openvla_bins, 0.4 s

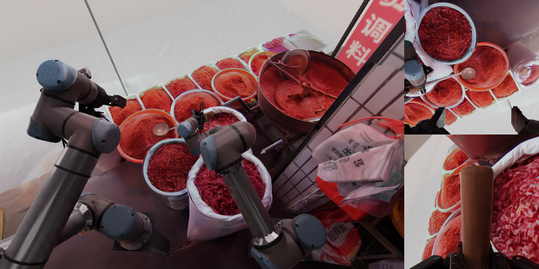R -8 -112 1387, 28 -29 92, 39 90 17, 29. L -346 -112 807, 1 9 100, -100 -4 1, 87. Camera 1841, 0 -54 -84

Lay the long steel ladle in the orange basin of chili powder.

129 130 131 128 128 128 0 128 128 128 128 128 128 254
